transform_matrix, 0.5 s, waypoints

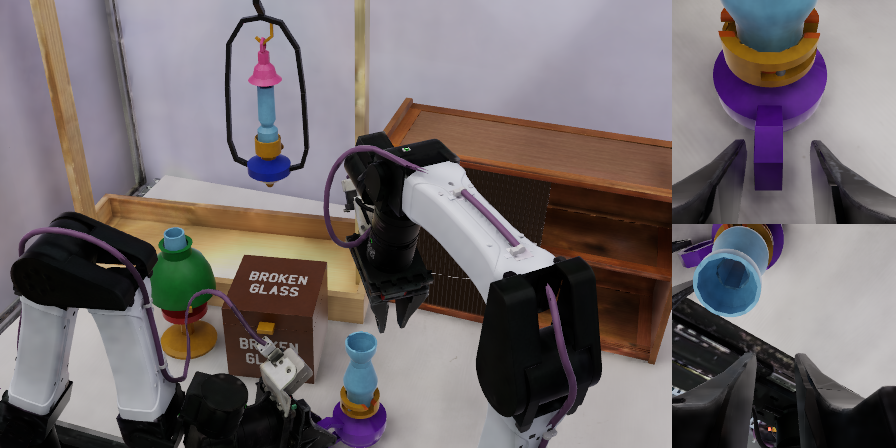R 206 -128 227, 28 17 -95, 57 -82 2, 23. L 151 -51 52, 75 -63 -21, -64 -77 4, 36. Camera -545 -301 884, 79 26 -55, 31 -95 0
right matrix: 0.776 0.567 0.277 0.206 0.542 -0.824 0.167 -0.128 0.323 0.020 -0.946 0.227; gripper: 0.023
left matrix: 0.188 -0.637 0.747 0.151 -0.108 -0.770 -0.629 -0.051 0.976 0.037 -0.214 0.052; gripper: 0.036

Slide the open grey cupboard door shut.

right matrix: 0.686 0.303 0.661 0.295 0.310 -0.944 0.111 -0.166 0.658 0.129 -0.742 0.236; gripper: 0.000
left matrix: 0.254 -0.629 0.735 0.136 -0.190 -0.777 -0.599 -0.033 0.948 0.013 -0.317 0.081
